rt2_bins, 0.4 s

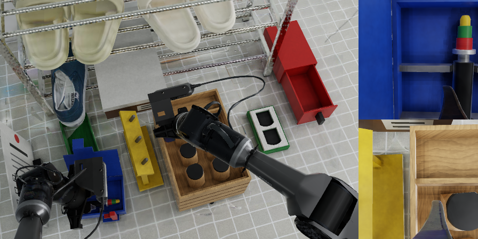R 407 -12 162, 46 3 -89, 7 -100 0, 54. L 303 236 60, 4 -24 -97, -99 10 -6, 27. Camera 19 79 997, 43 -10 -90, -22 -98 0

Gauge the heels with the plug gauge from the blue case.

0 128 128 128 128 128 128 117 127 128 111 128 128 128 186
